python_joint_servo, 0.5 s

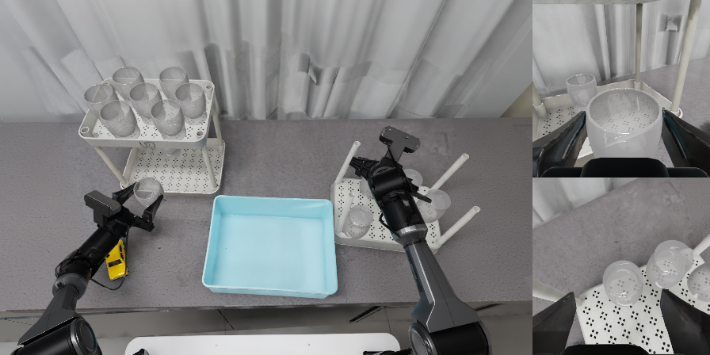R joints 12 88 -88 -26 61 50, 415 -301 187, 58 -31 -75, -52 -85 -4, 81. L joints 29 88 -39 70 -61 -43, 404 295 128, 87 -46 -15, -47 -88 -2, 69. Camera 1 -8 852, 52 -1 -85, -2 -100 0
right.servo_j([0.215, 1.542, -1.535, -0.462, 1.065, 0.875])
right.gripper.move(0.081)
left.servo_j([0.504, 1.529, -0.678, 1.219, -1.061, -0.751])
left.gripper.move(0.069)

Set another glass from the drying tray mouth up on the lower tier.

right.servo_j([0.218, 1.565, -1.526, -0.491, 1.133, 0.890])
left.servo_j([0.518, 1.536, -0.676, 1.185, -1.046, -0.755])
left.gripper.move(0.059)
